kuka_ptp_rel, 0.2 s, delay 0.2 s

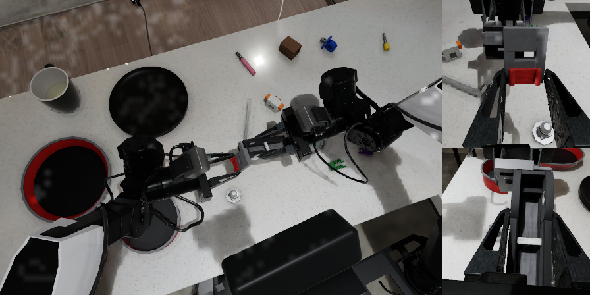R joints 13 104 -40 -45 67 -37, 332 -106 137, 10 98 -18, 99 -10 0, 34. L joints -33 116 -64 -26 -54 41, 322 -35 136, -10 -97 -20, -100 10 0, 33. Camera 186 51 718, 29 -13 -95, -41 -91 0

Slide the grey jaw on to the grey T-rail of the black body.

R: GRIP(0.0)
L: PTP_REL {A1 0.27, A2 0.37, A3 -1.11, A4 0.96, A5 -0.28, A6 0.23}
L: GRIP(0.0)
